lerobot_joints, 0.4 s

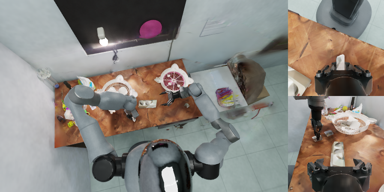R joints -37 49 -9 83 15 -8 -71, 450 -88 110, -1 82 -58, 100 1 0, 90. L joints 149 61 -67 -105 -15 7 43, 321 141 19, -15 -3 -99, -53 84 6, 24. Camera 48 44 1239, 36 0 -93, -4 -100 -2
{"right_j1.pos": -37.3, "right_j2.pos": 48.7, "right_j3.pos": -9.0, "right_j4.pos": 82.6, "right_j5.pos": 14.9, "right_j6.pos": -8.4, "right_j7.pos": -71.3, "right_grip.pos": 88, "left_j1.pos": 148.7, "left_j2.pos": 60.8, "left_j3.pos": -66.6, "left_j4.pos": -104.8, "left_j5.pos": -15.0, "left_j6.pos": 6.9, "left_j7.pos": 42.8, "left_grip.pos": 23}

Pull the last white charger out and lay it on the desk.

{"right_j1.pos": -37.2, "right_j2.pos": 48.7, "right_j3.pos": -9.0, "right_j4.pos": 82.6, "right_j5.pos": 15.0, "right_j6.pos": -8.4, "right_j7.pos": -71.3, "right_grip.pos": 89, "left_j1.pos": 148.8, "left_j2.pos": 61.0, "left_j3.pos": -66.4, "left_j4.pos": -104.6, "left_j5.pos": -14.9, "left_j6.pos": 6.9, "left_j7.pos": 42.7, "left_grip.pos": 45}
